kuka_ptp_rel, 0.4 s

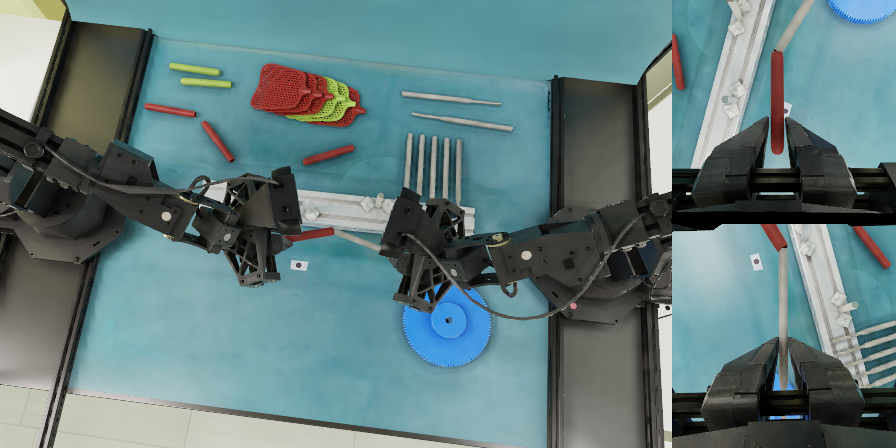R joints 20 -12 36 -29 44 50, -55 -106 165, 18 52 -84, 97 -25 5, 8. L joints -15 -6 29 26 40 -48, -48 59 162, 16 -52 -84, -96 -28 0, 12. Camera -239 -27 897, 29 2 -96, 11 -99 1

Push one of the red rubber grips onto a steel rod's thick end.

R: PTP_REL {A1 -4.07, A2 -1.70, A3 1.46, A4 6.32, A5 -3.77, A6 -13.13}
R: GRIP(0.0)
L: PTP_REL {A1 2.92, A2 -1.59, A3 2.04, A4 -4.86, A5 -3.88, A6 10.95}
L: GRIP(0.0)
